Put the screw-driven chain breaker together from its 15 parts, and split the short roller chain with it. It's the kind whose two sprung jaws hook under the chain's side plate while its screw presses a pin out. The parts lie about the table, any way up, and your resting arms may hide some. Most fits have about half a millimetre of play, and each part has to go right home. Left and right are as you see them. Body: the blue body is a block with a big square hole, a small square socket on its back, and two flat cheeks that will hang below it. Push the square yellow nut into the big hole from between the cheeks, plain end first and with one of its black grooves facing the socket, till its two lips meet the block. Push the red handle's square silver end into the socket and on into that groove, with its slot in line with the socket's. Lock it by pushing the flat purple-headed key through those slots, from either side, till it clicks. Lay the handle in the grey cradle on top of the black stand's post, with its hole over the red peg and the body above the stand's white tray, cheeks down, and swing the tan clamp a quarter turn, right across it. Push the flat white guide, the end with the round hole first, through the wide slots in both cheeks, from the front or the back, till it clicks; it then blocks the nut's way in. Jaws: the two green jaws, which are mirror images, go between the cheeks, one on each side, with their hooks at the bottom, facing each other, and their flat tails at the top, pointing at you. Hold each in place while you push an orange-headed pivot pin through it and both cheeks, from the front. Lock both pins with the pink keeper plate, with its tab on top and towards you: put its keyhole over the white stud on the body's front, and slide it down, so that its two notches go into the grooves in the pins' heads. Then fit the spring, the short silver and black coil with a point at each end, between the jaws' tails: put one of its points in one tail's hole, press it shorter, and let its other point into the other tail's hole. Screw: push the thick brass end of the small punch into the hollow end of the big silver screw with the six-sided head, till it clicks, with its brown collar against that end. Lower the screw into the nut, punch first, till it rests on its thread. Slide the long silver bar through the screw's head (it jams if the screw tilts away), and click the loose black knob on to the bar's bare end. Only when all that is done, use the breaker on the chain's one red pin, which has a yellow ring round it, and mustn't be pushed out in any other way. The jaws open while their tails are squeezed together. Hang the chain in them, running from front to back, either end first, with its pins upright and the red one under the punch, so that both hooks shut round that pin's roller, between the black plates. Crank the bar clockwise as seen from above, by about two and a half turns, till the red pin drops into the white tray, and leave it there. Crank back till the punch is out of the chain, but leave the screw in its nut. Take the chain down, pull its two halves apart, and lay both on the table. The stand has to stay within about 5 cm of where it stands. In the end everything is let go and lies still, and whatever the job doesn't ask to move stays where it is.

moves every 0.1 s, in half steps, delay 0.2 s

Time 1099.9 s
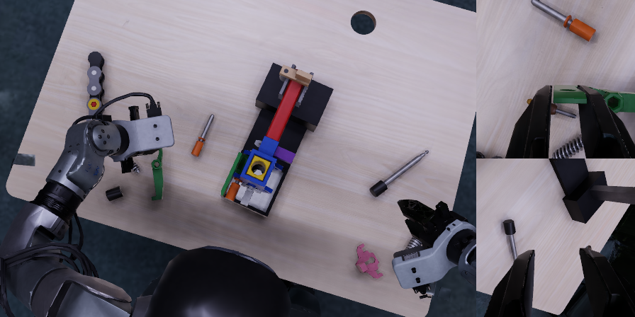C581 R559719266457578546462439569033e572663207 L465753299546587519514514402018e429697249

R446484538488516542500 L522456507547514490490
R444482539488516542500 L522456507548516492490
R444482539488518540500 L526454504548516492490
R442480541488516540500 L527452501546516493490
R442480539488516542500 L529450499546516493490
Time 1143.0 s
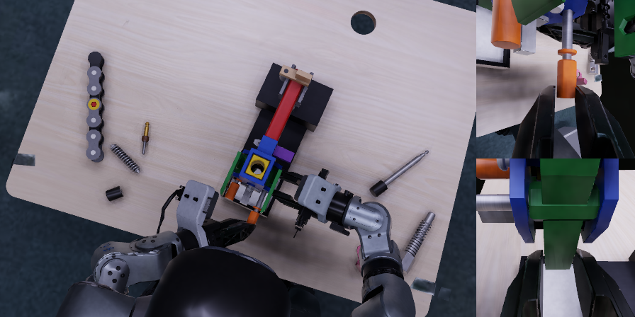C581 R510742281413528540541498591020e547700228 L504731262576558529564430469013e447708215

L507498519
L507498519
L507498519
L507498519
L507498521
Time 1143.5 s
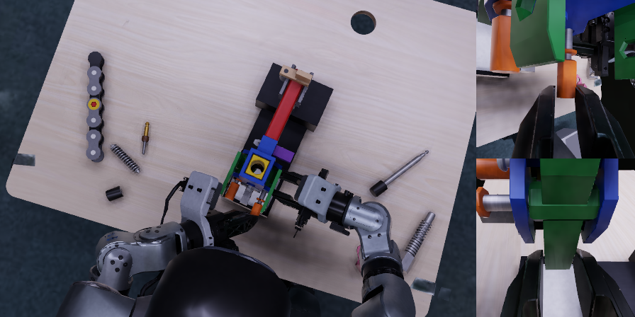C581 R510742281413528540541498591020e547700228 L505731265577557529564430469013e448710218

L507498521
L507498521
L505496519501496498490
L502494518501494498490
L502494516501496498490
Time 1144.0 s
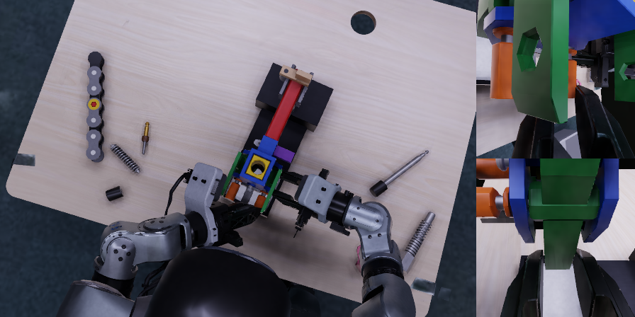C581 R511742281413529540541498591020e547700228 L507731268577557529564430469013e450711221

L501494514e494500508
L501496510e491500504
L501498504501498498490
L501498504
L501498506
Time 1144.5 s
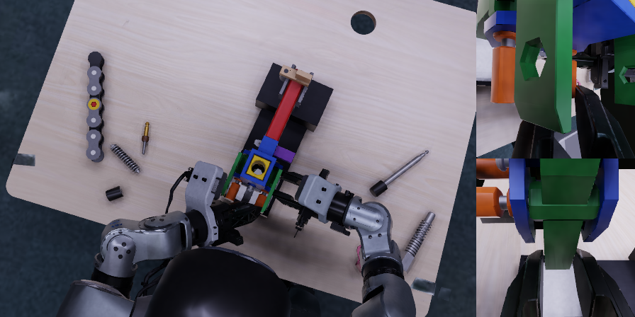C581 R511742281413529540541498591020e547700228 L507731268577557528564429469013e449711222

L501498506
L500498506
L500498506
L501500506
L501498506
L500498506
L500498506
L501498506
L501498506
L500498506
L500498506
L500498506
L501498506
L501498506
L501498506
L500498506
L500498506
L500498506
L501498506
L501498506
L500498506
L500500506
L500498506
R500498500500500500514 L501498506500498500514
R500498500500500500509 L501498506500498500509
R500500498500500500507 L501500504500500500506
R505506497
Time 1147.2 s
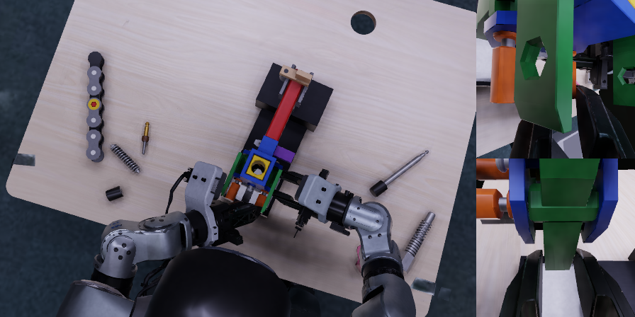C581 R510741281413528540541498591025e547700228 L507730269577557529564429470019e449711222

R505506497
R505506497
R505506497
R505506497
R505506497
R503504497
hold
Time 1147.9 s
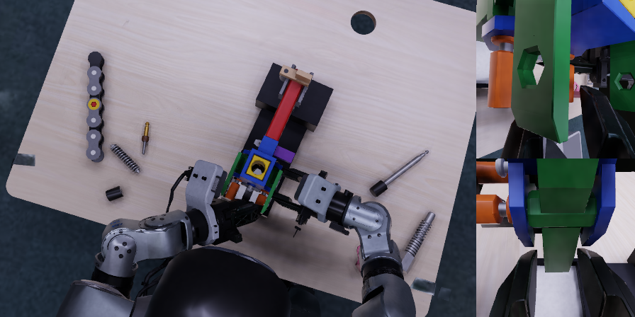C581 R510741281413528540541498591029e547700228 L507730269577556529563429470022e449711222

hold
R515496492 L486490495
R530490486500498500500 L475480490
R549490483492504502500 L457466484
R564496484485510500500 L448460482
R563508488477514498500 L438478501503492503500
